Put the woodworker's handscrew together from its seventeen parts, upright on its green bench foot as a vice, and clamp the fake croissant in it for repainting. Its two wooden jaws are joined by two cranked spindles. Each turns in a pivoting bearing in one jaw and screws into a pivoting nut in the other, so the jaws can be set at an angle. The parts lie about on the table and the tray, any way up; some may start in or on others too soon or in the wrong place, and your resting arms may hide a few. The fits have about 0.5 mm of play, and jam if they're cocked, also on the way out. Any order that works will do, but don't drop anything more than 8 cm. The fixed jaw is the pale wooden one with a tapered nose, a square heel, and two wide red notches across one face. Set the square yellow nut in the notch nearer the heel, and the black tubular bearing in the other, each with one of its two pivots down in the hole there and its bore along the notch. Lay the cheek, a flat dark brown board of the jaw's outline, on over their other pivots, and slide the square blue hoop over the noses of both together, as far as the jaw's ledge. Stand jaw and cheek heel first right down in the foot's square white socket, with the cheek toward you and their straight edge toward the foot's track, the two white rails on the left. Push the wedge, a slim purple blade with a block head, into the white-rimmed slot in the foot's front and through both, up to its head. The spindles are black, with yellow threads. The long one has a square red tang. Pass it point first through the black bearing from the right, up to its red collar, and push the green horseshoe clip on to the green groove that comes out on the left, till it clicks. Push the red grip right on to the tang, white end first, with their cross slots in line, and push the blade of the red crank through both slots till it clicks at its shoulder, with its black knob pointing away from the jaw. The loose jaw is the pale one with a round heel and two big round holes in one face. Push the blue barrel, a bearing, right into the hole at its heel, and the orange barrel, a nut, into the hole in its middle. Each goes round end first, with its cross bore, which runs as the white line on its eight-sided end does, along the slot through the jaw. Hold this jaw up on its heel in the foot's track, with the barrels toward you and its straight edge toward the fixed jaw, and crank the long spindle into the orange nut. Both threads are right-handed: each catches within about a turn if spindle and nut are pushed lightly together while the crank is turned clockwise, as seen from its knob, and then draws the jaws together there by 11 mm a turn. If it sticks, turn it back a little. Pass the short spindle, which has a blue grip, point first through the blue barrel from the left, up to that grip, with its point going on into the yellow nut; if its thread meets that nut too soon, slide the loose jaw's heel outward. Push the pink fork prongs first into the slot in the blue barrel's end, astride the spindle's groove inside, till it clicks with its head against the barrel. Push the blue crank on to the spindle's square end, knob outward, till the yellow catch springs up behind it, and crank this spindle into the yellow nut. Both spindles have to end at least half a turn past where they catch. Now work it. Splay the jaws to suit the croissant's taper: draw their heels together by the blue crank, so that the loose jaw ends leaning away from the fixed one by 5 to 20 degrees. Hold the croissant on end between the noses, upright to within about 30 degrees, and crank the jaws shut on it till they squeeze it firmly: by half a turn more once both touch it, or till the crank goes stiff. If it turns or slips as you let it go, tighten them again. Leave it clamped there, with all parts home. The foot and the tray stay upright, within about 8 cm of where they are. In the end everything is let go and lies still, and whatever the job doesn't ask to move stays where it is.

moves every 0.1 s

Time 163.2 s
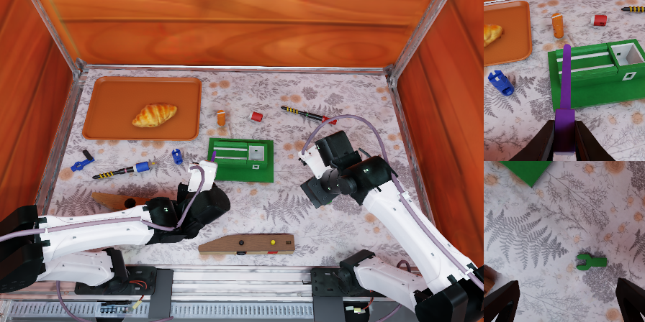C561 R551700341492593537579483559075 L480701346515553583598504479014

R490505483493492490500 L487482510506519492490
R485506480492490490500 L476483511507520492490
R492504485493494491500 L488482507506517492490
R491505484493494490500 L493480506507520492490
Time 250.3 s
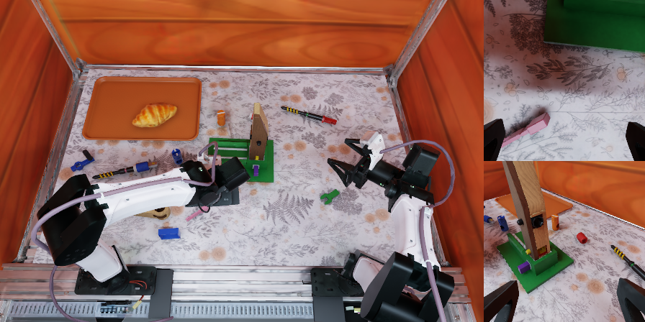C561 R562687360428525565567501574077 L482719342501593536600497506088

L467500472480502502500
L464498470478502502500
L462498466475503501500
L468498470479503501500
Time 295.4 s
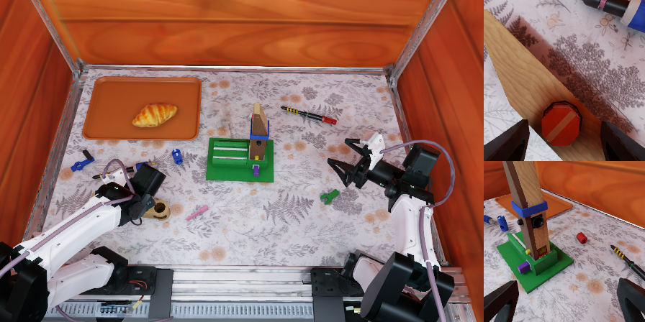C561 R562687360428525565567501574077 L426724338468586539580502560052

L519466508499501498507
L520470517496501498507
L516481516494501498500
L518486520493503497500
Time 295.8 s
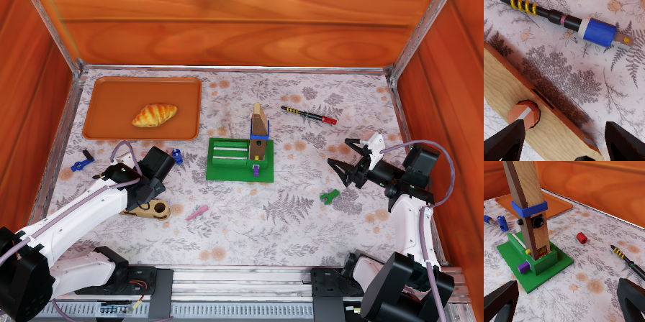C561 R562687360428525565567501574077 L433716344472588539582501557058

L519489522492505497500
L522486530493506497500
L516489523494505497500
L516490522494505497500
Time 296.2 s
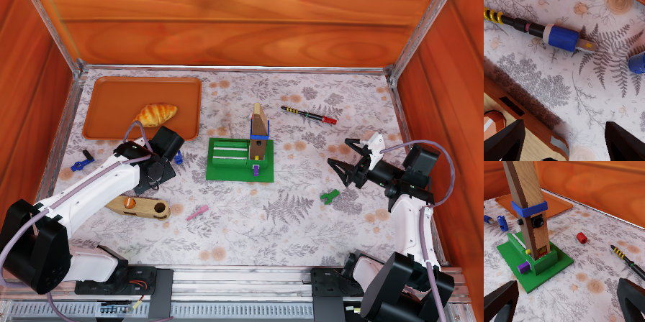C561 R562687360428525565567501574077 L439713352476590536585501553058

L517489524493506497500
L523487531492507497500
L516490522494505497500
L515491520493505497500
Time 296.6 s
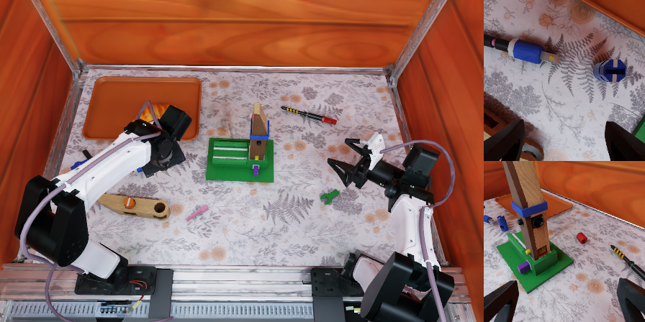C561 R562687360428525565567501574077 L446710363482593532588500548058

L514493519492505498500
L517492524492505498500
L514494519493505498500
L508499512494504498500
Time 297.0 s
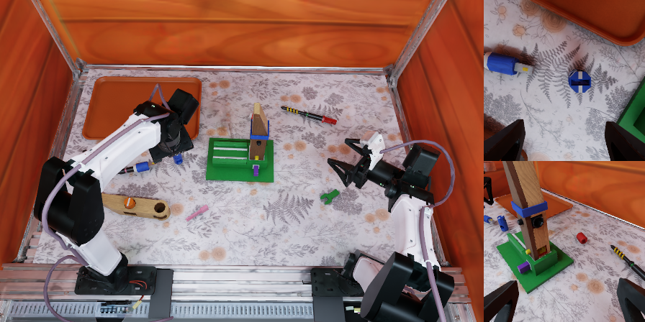C561 R562687360428525565567501574077 L452709370485594529590500544058

L504503509494503499500
L503506508494502499500
L504505509495502499500
L503504507496502499500
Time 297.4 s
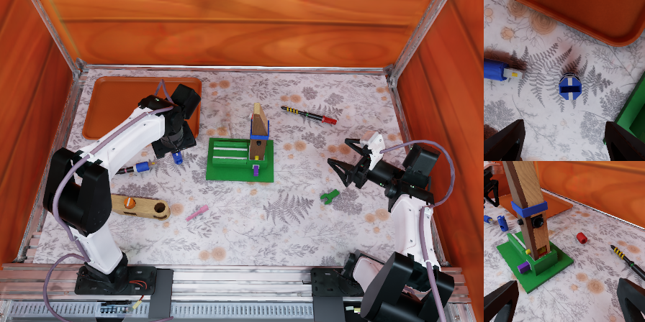C561 R562687360428525565567501574077 L454711374487596526591501541058

L502501505
L500502503
L499504503
L498506504
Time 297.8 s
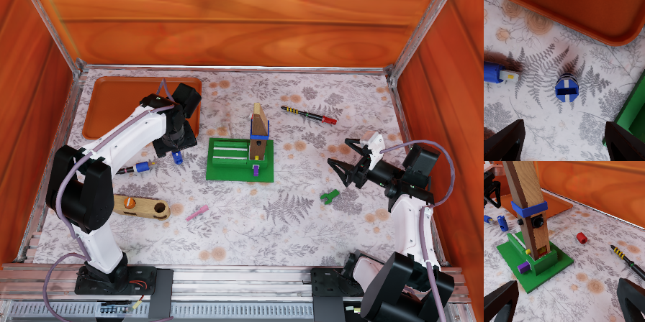C561 R562687360428525565567501574077 L454712375488596525592501539058

L499508504
L499507503
L500505503
L500504503
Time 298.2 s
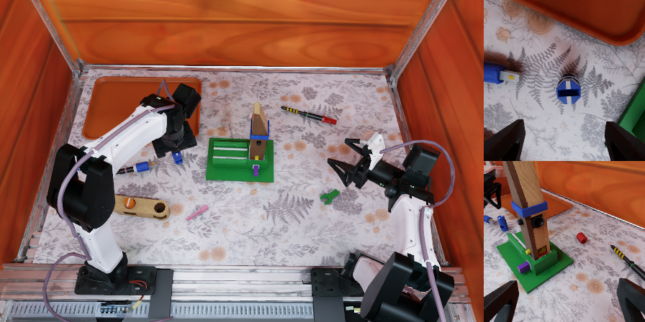C561 R562687360428525565567501574077 L454713375487596524592502539058

L500504503
L500503503
L500503503
L500502503
L500501502
L501499502
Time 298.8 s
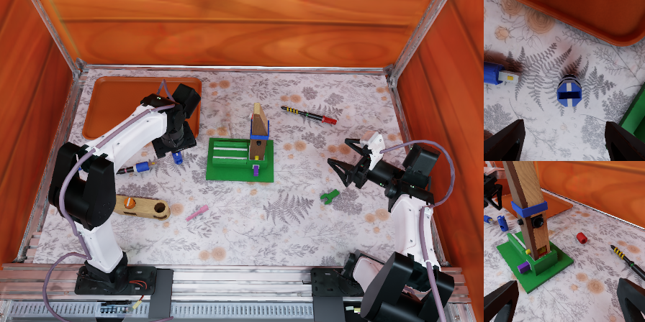C561 R562687360428525565567501574077 L454714375488597523592502540058

L501499501
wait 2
L500505503500497500500
L500511505500495500500
L499518507500494500500
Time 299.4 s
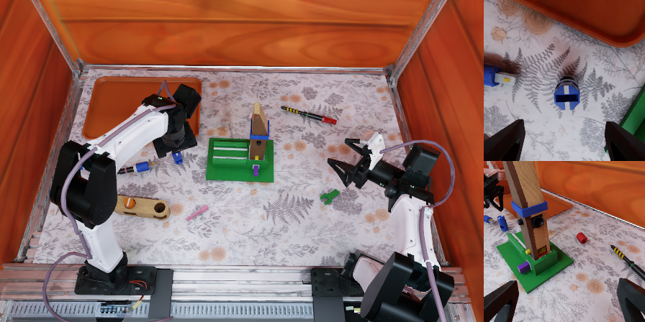C561 R562687360428525565567501574077 L454715376488597523592502540058

L498521507500494500500
L497518506500494500500
L496518503500495500500
L496517500500496500500
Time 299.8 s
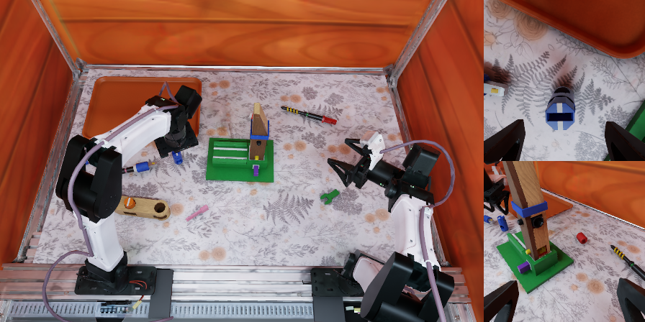C561 R562687360428525565567501574077 L454720379488597523590502543058

L496516499499496500500
L496515499499497500500
L497513499499497500500
L497513498
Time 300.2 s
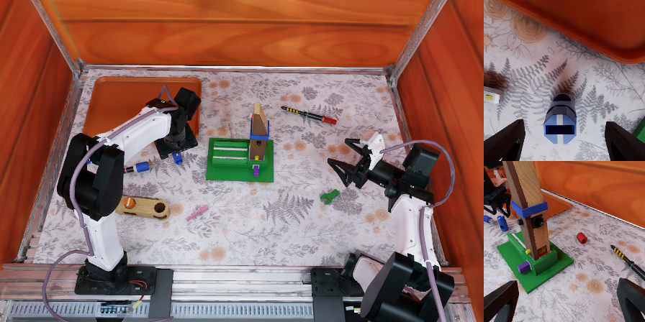C561 R562687360428525565567501574077 L453723380488597523590501544058

L497514497
L497514497
L497512496
L498509496
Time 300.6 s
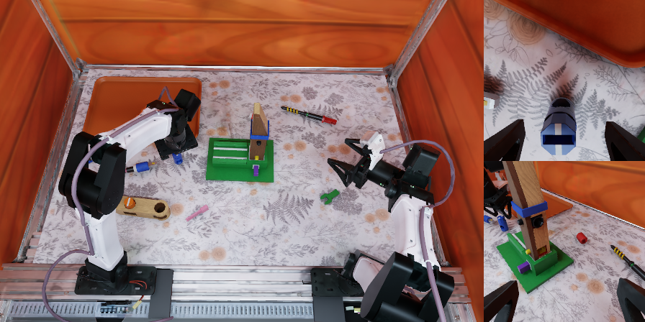C561 R562687360428525565567501574077 L453725380488597523590501544058

L498507495
L497507494
L498505495
L499503497
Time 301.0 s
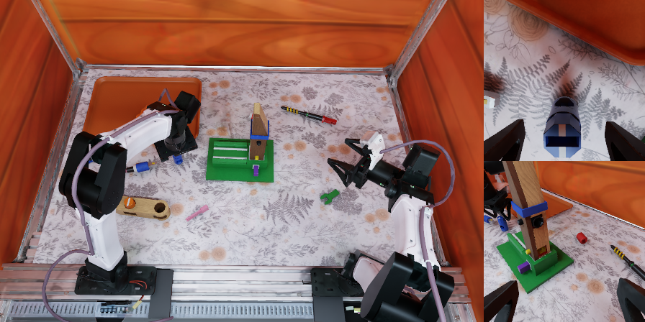C561 R562687360428525565567501574077 L453726379487597522590502544058

L499501499
hold
hold
L499501499500500501460
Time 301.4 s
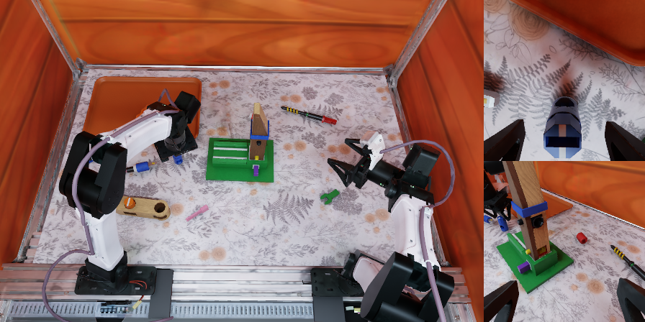C561 R562687360428525565567501574077 L453727379487597522589502545049

L500500499500500501460
L500500499500500501461
L500500500500500501476
L500500500500500501476
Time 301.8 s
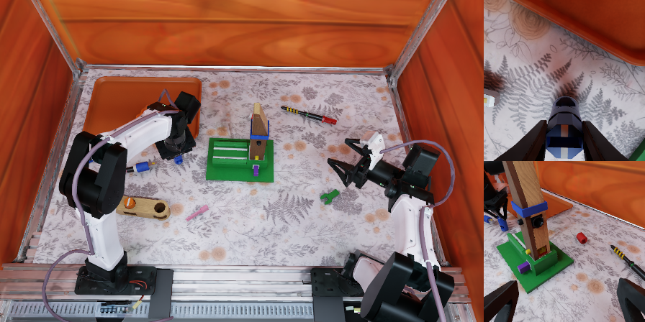C561 R562687360428525565567501574077 L453727379487597522589502546025

L500500500500500501476
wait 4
L499495500
L499490501
L499479501
L498467501
L498459492501504500490
L496455482501507500490
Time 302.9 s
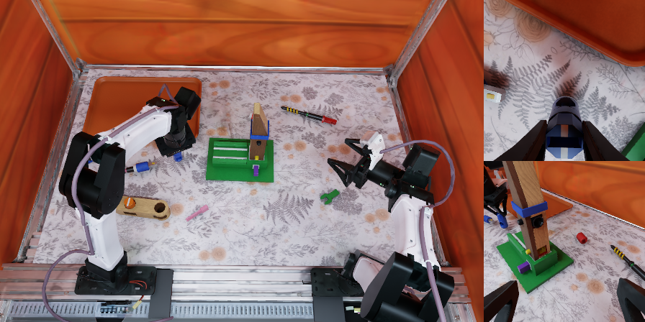C561 R562687360428525565567501574077 L453723380487597521589502546025

L492458467501513500490
L492460458502518499490
L493469454501519500490
L496476453499521500490
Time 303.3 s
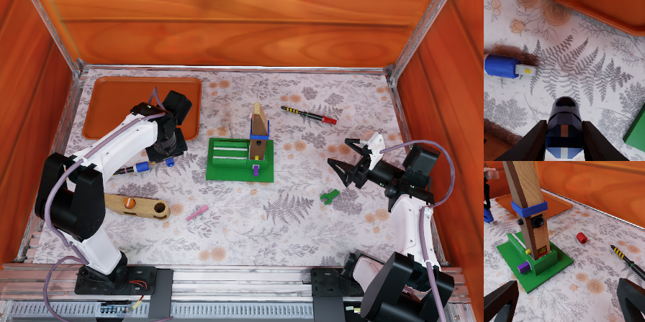C561 R562687360428525565567501574077 L449714369488596524593503536025

L498479453499523499490
L497481453499523499490
L497479451500523498490
L498479451500524498490
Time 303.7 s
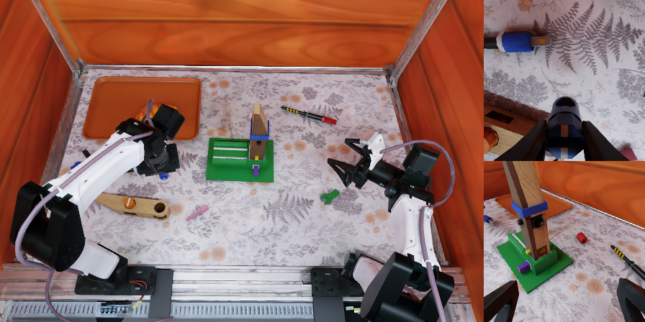C561 R562687360428525565567501574077 L447710356492596526598504519025

L498481452499523498490
L498485454499522498490
L498490458498520498490
L498493462498518498490
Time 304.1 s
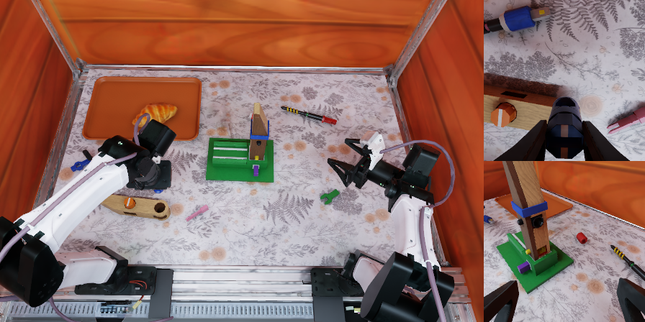C561 R562687360428525565567501574077 L445706344496596527600504502025

L500494470498515498490
L501499477499512498490
L502503482499510498490
L502505484499509497490
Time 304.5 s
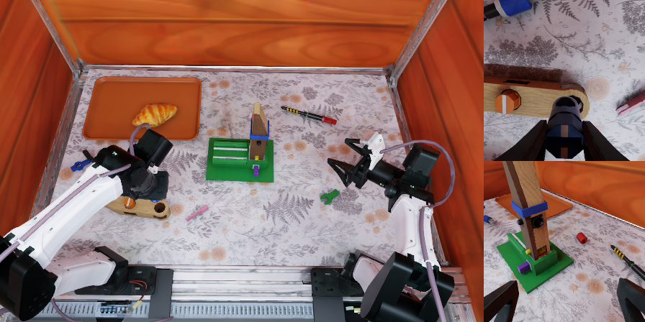C561 R562687360428525565567501574077 L444708338496597525600505495025

L504504488500508497490
L505500491501507496490
L506500494502506496490
L507501496503506495490
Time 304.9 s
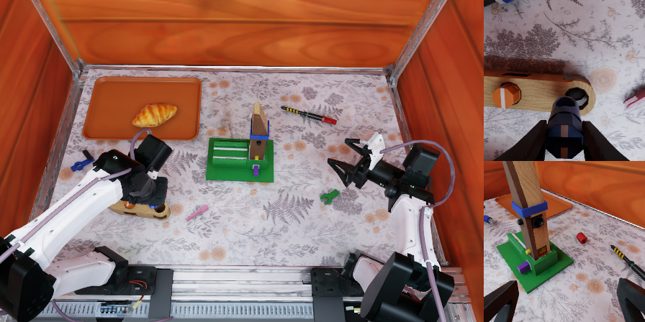C561 R562687360428525565567501574077 L443710336496597522600506493025

L508501497503506495490
L509498500504505495490
L510495502504505494490
L510494502504505494490
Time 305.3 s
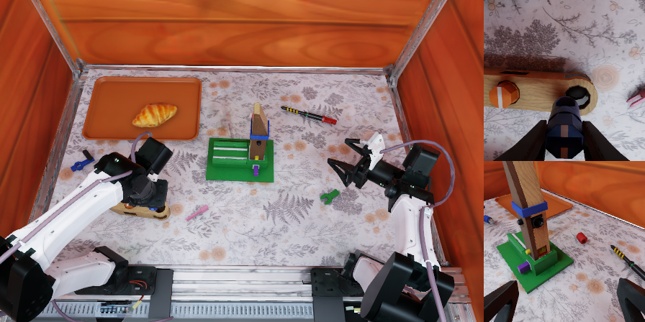C561 R562687360428525565567501574077 L443712335496597522599506492025

L509494501504505494490
L508494500504505495490
L508494500504504495490
L507494501503504495490
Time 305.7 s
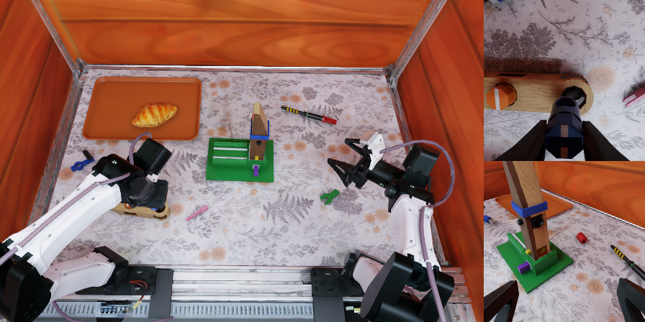C561 R562687360428525565567501574077 L444711335499597524599504490025

L506496501502503497490
L503499501
hold
hold
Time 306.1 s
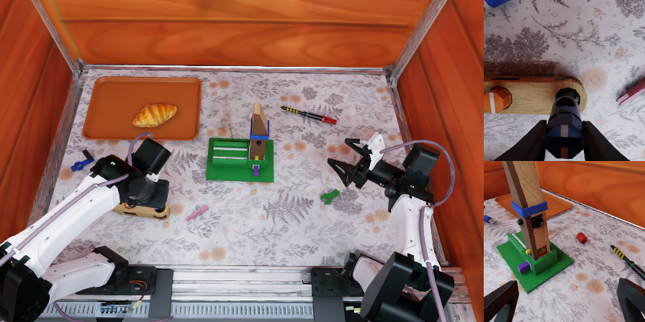C561 R562687360428525565567501574077 L445710335501597525599502488025

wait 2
L500503500
L500505500
L500508501
L501508501500500499490
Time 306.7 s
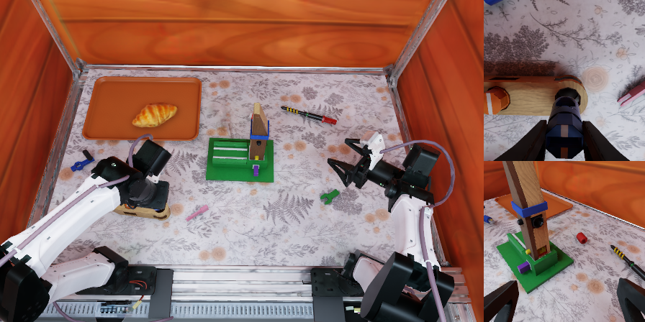C561 R562687360428525565567501574077 L445712335501597525599502487025

L501505502
L501502502
L501500503
hold
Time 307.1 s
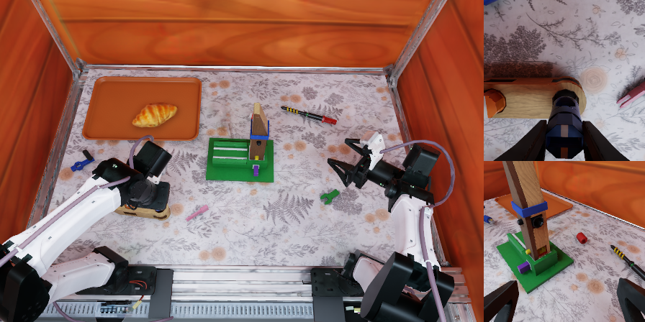C561 R562687360428525565567501574077 L445713335502597525599501487025

hold
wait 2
L500503500
L500506501
L500509501
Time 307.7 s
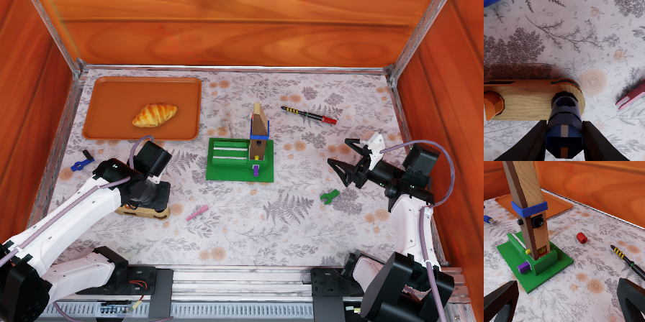C561 R562687360428525565567501574077 L446714336503597526599501487025

L500508500
L500505500
L500503501
L500503500
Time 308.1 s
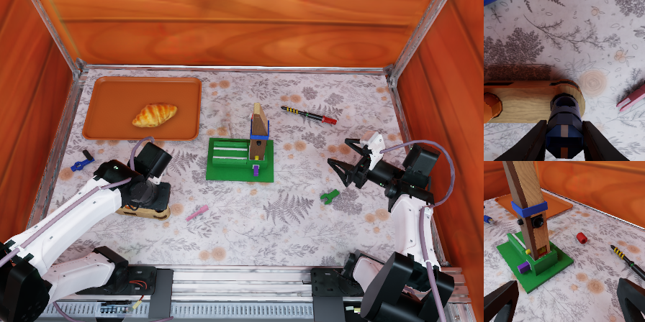C561 R562687360428525565567501574077 L446714336503596526599501487025

L499503500
L499503499
L499503499
L499502499
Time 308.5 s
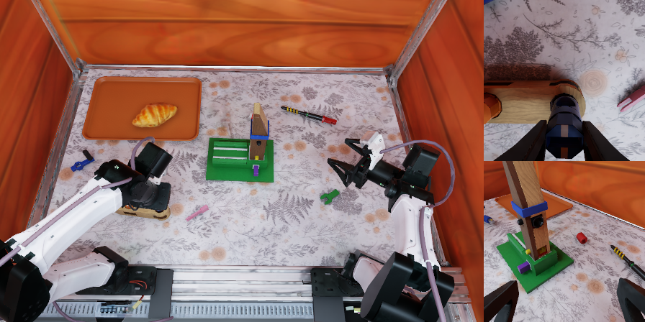C561 R562687360428525565567501574077 L446715336503597526599501487025

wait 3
L499501500500499501490
L499502500
L499502500
hold
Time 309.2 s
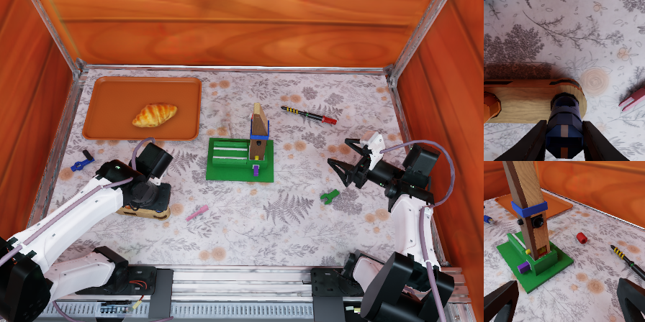C561 R562687360428525565567501574077 L446716335502597525599501487025

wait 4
L498500501
L498500501
hold
L499503501
L499506501
